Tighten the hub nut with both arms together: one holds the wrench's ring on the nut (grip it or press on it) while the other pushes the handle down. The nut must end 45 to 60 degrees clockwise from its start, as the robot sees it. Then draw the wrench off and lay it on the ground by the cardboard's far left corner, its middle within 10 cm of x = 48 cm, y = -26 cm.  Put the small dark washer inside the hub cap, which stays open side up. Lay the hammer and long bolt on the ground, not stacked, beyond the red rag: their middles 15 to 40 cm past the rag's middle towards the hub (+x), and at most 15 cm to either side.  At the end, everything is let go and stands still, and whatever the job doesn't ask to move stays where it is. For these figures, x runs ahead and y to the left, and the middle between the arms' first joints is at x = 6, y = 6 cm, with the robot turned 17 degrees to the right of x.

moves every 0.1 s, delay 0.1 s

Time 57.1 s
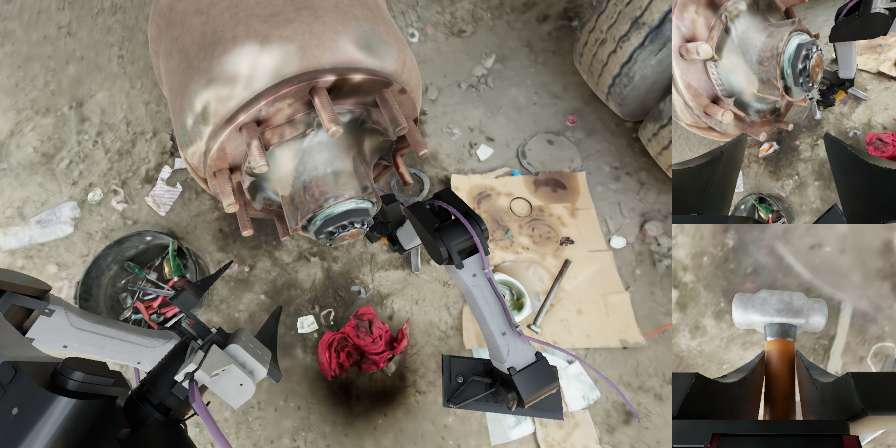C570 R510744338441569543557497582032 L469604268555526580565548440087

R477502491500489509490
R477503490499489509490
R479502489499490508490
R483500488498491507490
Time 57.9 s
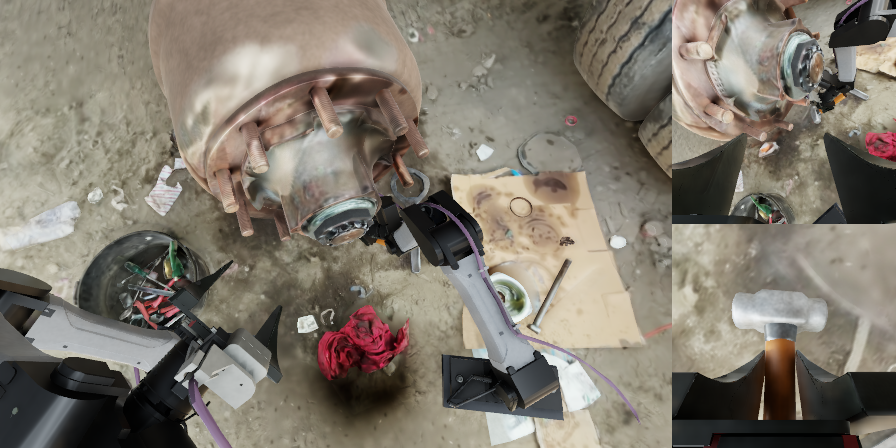C570 R504745335433564537550501587032 L469604268555526580565548440087

hold
hold
hold
hold
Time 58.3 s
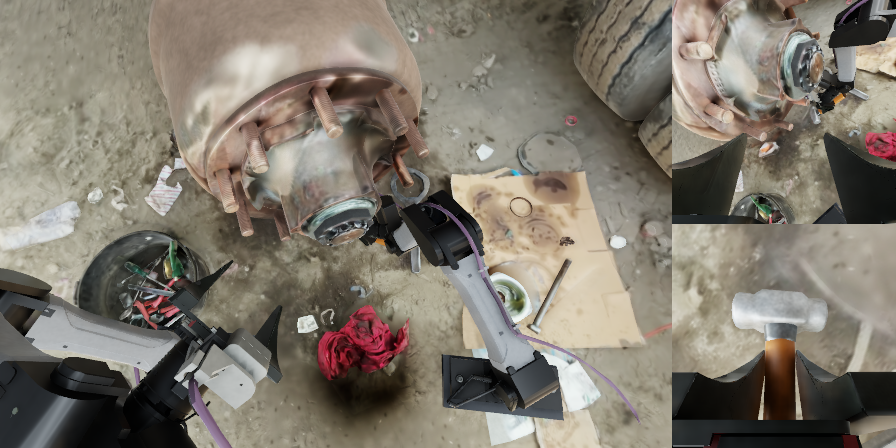C570 R504745335432564537549502587032 L469604268555526580565548440087

R502508500502501504490
R502516500504501508490
R503524497504500510490
R506529492501501510490
R509531491500502510490
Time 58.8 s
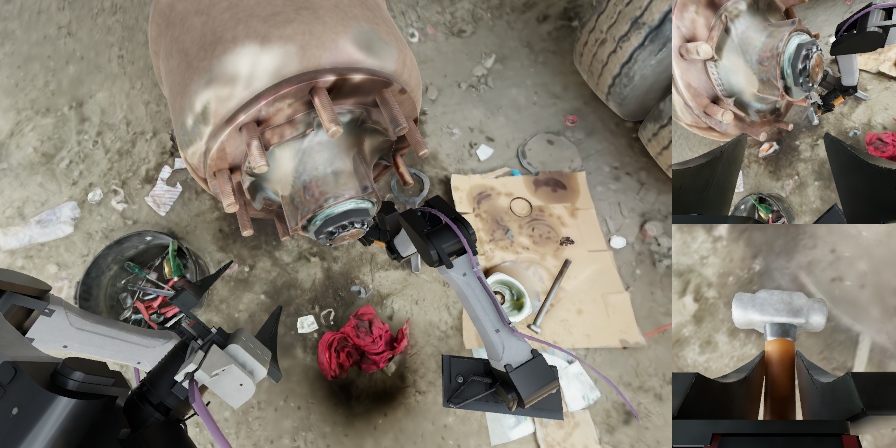C570 R502750336425553541547498588032 L469604268555526580565548440087

R508529494500502511490
R506517498499502508490
R507514497495504503490
R508513495494505500540
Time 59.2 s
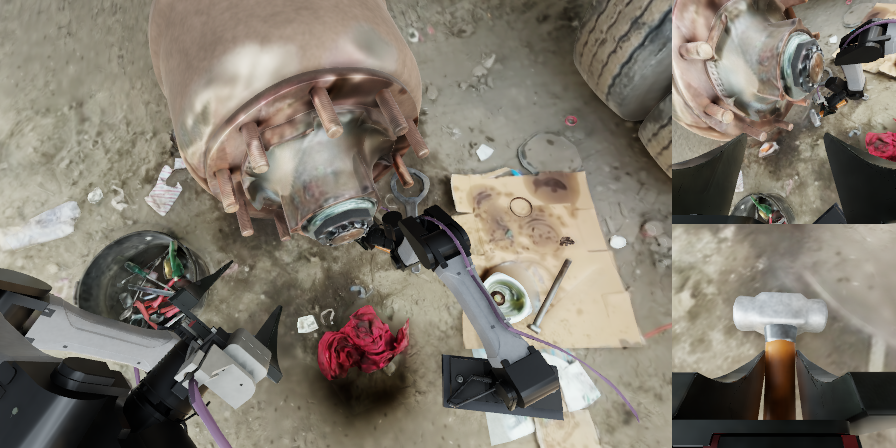C570 R502753336419541541545498589035 L469604268555526580565548440087

R508513495494505499540
R511516493494505498534
R520532480487507494500
R521533479488507493500
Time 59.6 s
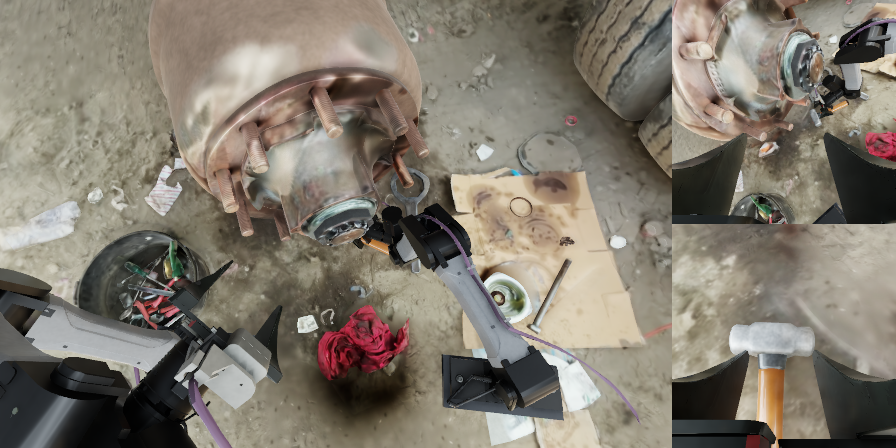C570 R499749340416536542543497590072 L469604268555526580565548440087

R520529482490506494500
R516524487494505495500
R516506489496504496500
R517491487497502497500
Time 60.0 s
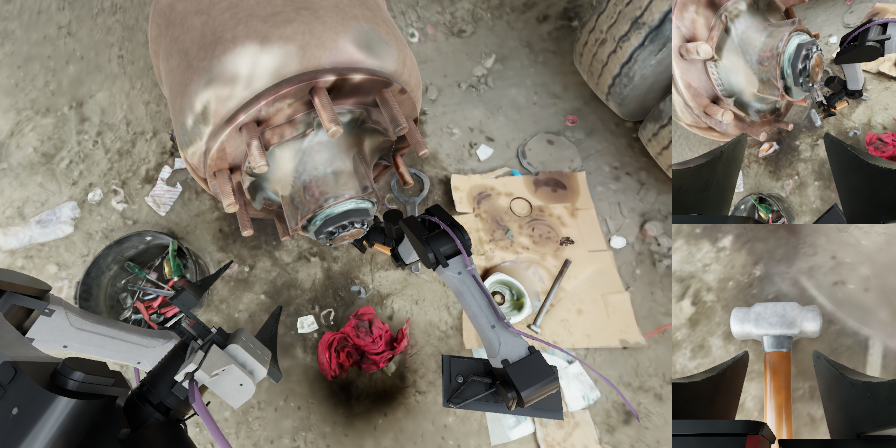C570 R503754336420543543548502588072 L469604268555526580565548440087

R515468490
R507439507505500502500
R498443518508499503500
R492457520509498503500
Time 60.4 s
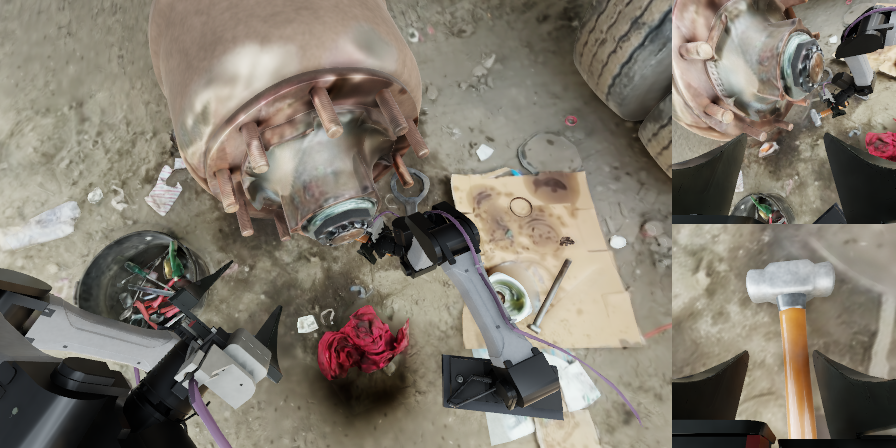C570 R510747330423548542551505586072 L469604268555526580565548440087

R492476512506497502500
R495486506504497501500
R494485507505497502500
R493485508505497502500
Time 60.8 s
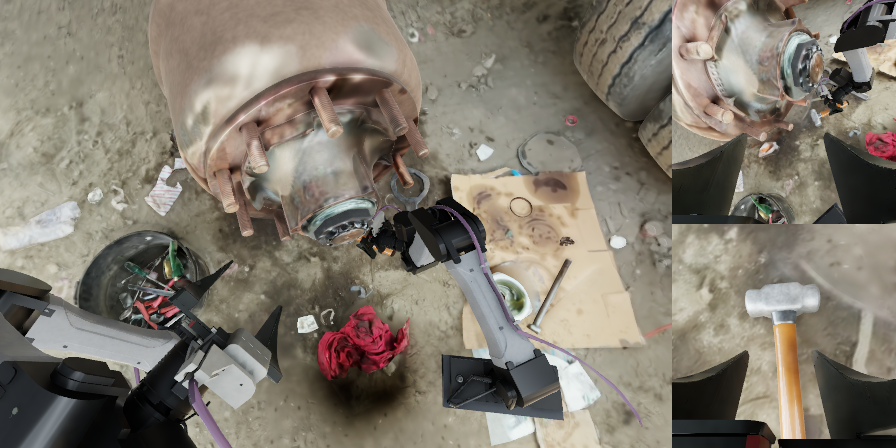C570 R510745331423547543551505586072 L469604268555526580565548440087

R494485508504497502500
R495487507504498501500
R496491505503498501500
R498497502
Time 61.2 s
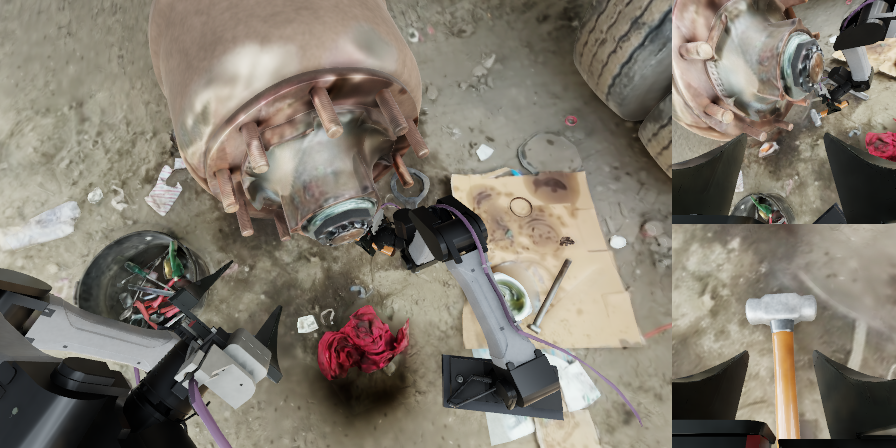C570 R508741333421544543549502587072 L469604268555526580565548440087

hold
hold
hold
hold
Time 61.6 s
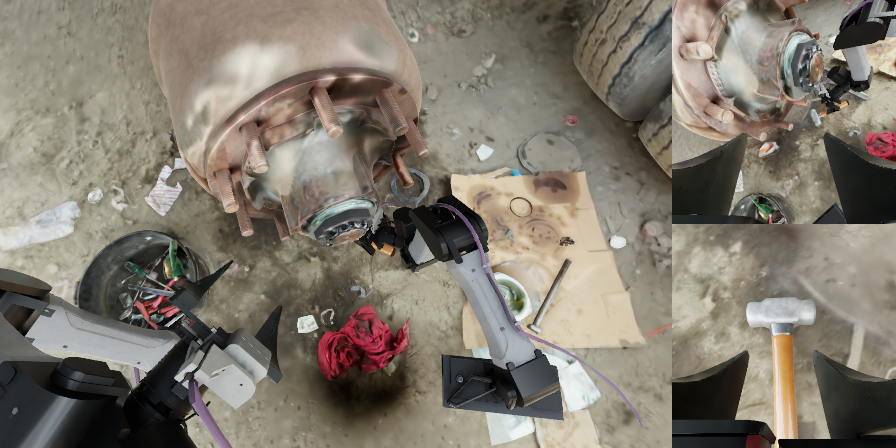C570 R508741333421544543548502588072 L469604268555526580565548440087

R505501502499502500500
R516501508499505499500
R535500516497511498500
R557500524496517496500
R577498529494523494500
R595495532494528493500
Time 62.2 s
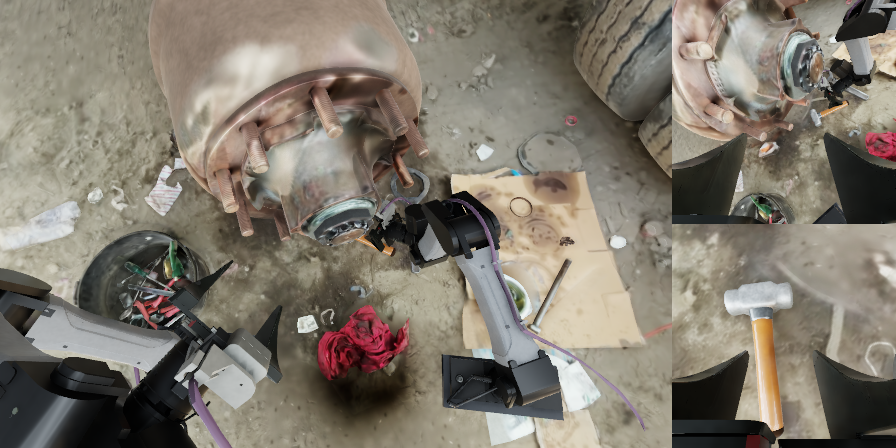C570 R524742338429548551560505580072 L469604268555526580565548440087

R610494528493532493500
R623495518492535492500
R631496504490537492500
R635496488488539492500
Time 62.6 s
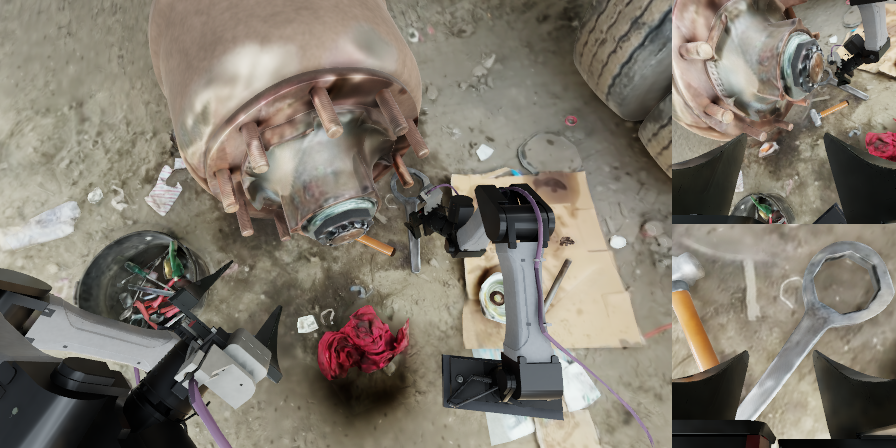C570 R569740344459560569588508546072 L469604268555526580565548440087

R636494473487540492500
R633494457486540493500
R625493442486539494500
R613494430486538495500
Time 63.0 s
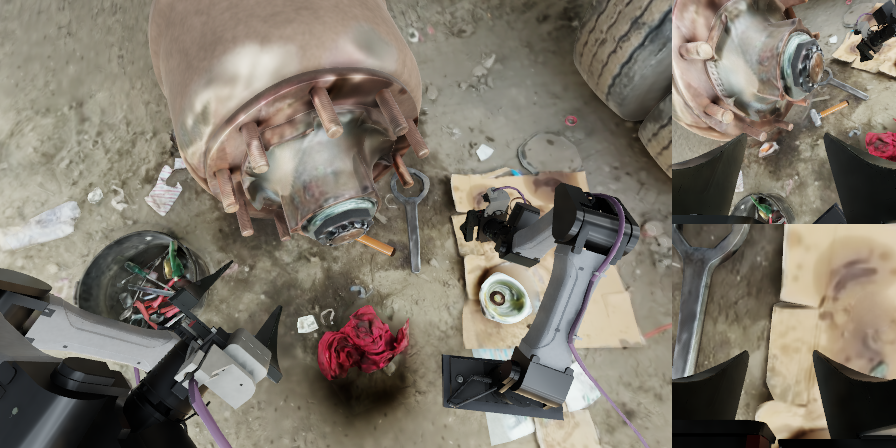C570 R608738332490571570599508507072 L469604268555526580565548440087

R598494421485536496500
R582494416485534498500
R567493415486532499500
R553494419487529499500
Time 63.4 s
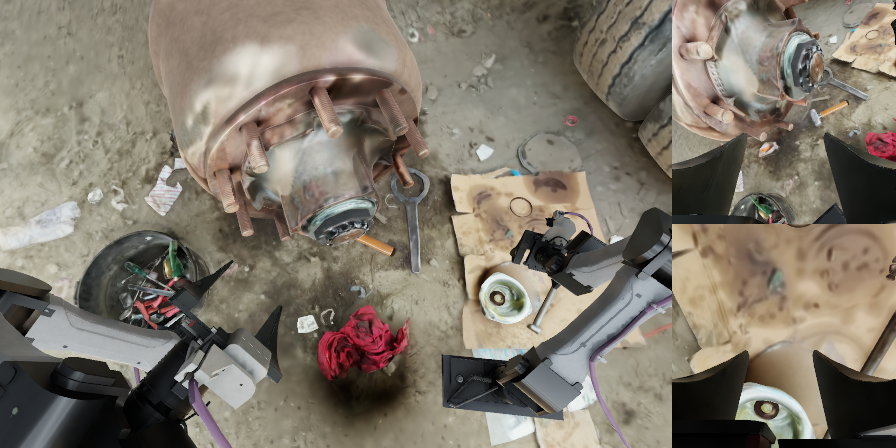C570 R638735304516581557594506466072 L469604268555526580565548440087

R539495426488525500500
R526496437489520501500
R517497451491515501500
R510498468494509500500
